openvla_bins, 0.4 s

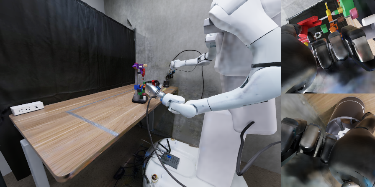R 387 -176 1469, -4 96 27, -20 25 -95, 92, tips -36 -110 245, -35 -221 244, -5 -143 145, 21 -137 143, 37 -147 131. L 95 -93 768, 28 -49 83, -90 16 40, 12, tips -39 156 227, -40 181 227, -20 155 132, 0 156 130, 15 166 116. Camera 294, 0 -97 -26

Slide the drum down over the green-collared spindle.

128 133 130 128 128 128 254 128 128 128 128 128 128 128 128 128 128 128 128 128 128 128 128 128 128 128 128 128 0 128 128 128 128 128 128 128 128 128 128 128 128 128 128 128
